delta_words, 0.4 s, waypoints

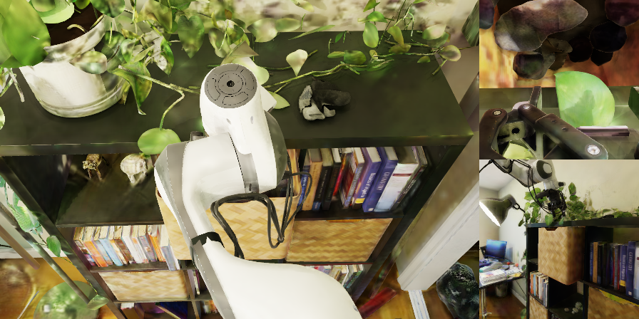R -23 679 526, -3 92 38, -100 -2 -2, 88. Camera 1076, 0 80 60, 100 0 0

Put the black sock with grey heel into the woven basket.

R right 150 up 51 away 67 tipaway 6 ccw 2 tipright 1 close 38
